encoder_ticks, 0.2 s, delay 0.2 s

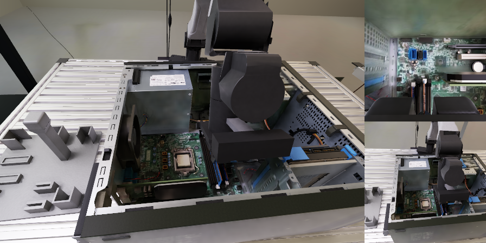R joints 14 129 107 -45 -2 -3, 477 124 64, 38 13 -92, 31 -95 -1, 2. Camera 688 82 382, -68 -11 -73, -20 98 5
2209,3515,3267,1540,2026,2011,2

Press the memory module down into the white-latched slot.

2209,3520,3278,1499,2026,2004,0
